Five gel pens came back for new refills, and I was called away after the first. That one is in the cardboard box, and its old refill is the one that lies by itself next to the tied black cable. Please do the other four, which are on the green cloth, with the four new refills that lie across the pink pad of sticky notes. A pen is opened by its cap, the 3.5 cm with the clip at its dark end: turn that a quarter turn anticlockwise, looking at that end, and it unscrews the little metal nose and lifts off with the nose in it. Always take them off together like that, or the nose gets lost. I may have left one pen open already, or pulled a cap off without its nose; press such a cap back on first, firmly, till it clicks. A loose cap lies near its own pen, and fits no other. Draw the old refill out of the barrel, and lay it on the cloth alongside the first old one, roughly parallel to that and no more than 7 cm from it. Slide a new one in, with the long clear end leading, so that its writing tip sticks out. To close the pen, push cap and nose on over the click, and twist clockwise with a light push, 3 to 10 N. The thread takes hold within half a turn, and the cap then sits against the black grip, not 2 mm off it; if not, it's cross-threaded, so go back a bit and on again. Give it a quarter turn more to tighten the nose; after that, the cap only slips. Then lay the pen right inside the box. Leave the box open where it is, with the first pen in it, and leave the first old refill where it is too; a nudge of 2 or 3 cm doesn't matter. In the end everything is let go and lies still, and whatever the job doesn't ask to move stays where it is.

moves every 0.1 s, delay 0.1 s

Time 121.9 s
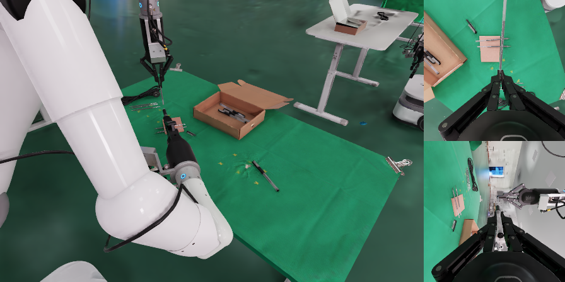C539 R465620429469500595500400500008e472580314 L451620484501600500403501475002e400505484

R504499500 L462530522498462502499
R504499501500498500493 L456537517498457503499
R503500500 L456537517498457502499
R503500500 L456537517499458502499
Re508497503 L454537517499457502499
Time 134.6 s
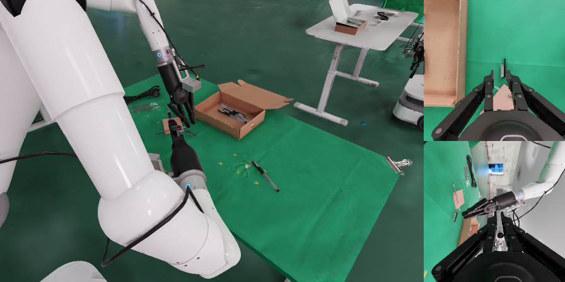C539 R470617419472500596500400500008e475575308 L480654466532592476439500421026e400536482

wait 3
L498507497501501502500
L496512494503502505500
L496517494503503505500
L499517494502503503500
L499515498
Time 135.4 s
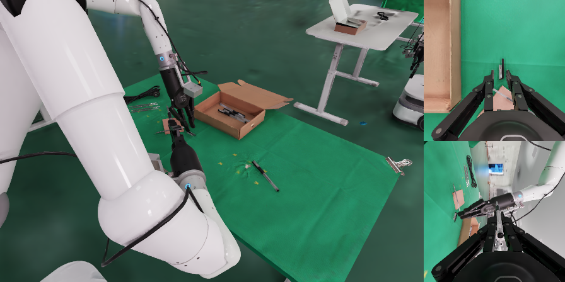C539 R470617419472500596500400500008e475575308 L479658465527594478437500422026e403537480

L499513497
L499507499500500500474
L499503499500500500474
L499501499500500500485
L499501501500500500491
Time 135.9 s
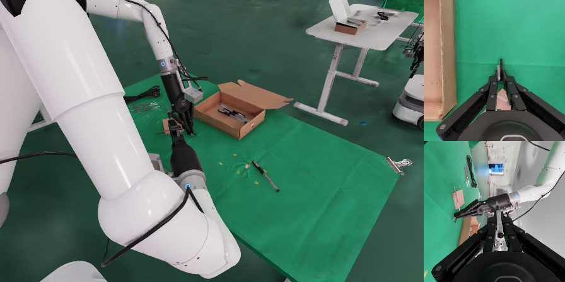C539 R470617419472500596500400500008e475575308 L479662464527594478437500422010e405540479

L499501501500500500491
L499501501500500500491
L494479502500503501491
L489456503500507501491
R495503514500499500493e503501504 L477444509501516500491
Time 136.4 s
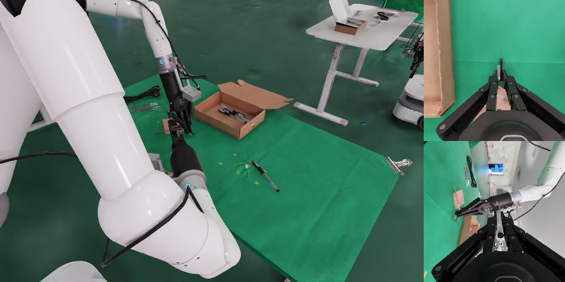C539 R470617419472500596500400500008e475576309 L477658463525594477434498425010e404537480

R490507527500497500493e504505512 L464444514501525500491
R490506530500497499493 L455446516500526500491
R491506526500498499493 L457446514499525499491e483473510
R493504517 L465450508500520499491
R496501512 L474454504500515499491
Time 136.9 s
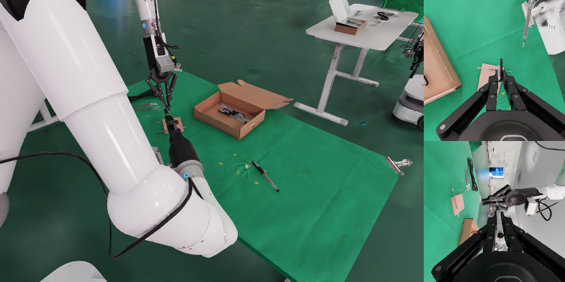C539 R466620430468500595500400500008e476578314 L457632468512594468409498460010e397522486

R498500508 L489467498500509498491
R498501507 L500479497
R498501504 L503490496
R499500502 L503495499e502492499
L502498499e502494499
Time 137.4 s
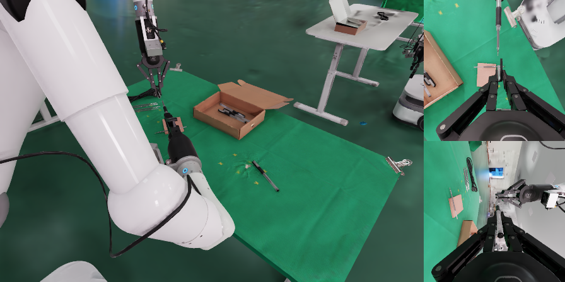C539 R465620433468500595500400500008e476579315 L452621467510594467405499469010e394515487

L502498501
L502498500
L502498499
hold
hold
hold
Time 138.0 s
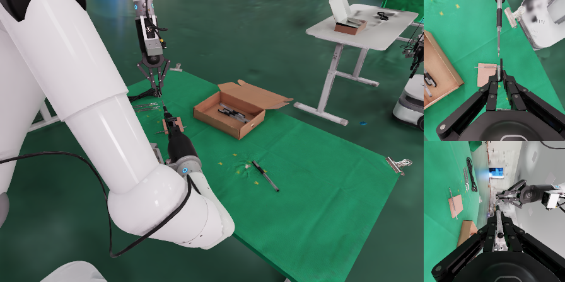C539 R465620434468500595500400500008e476579315 L453620467511594467405500469010e394514487

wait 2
R498498502
R496496505
R495497509
R497499512
R497500513
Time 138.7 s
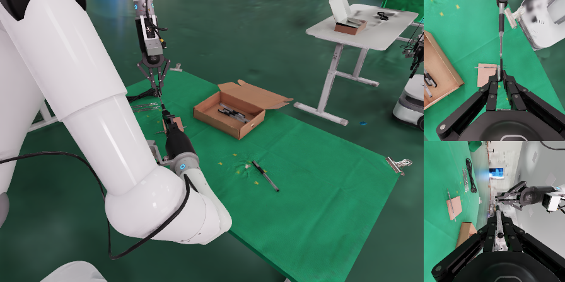C539 R463619437468500595500400500008e475579314 L453620467511594467405500469010e394514487

R495500513
R495500515
R495500517
R495499517
R495499515
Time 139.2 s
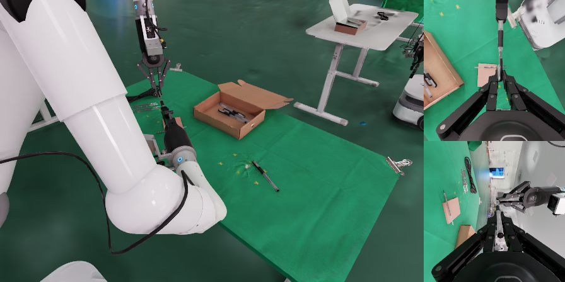C539 R461620443468501595500400501008e474580316 L453620467511594467405500469010e394514487

R496500512
R497501511
R497500510
R497500510
R497500509
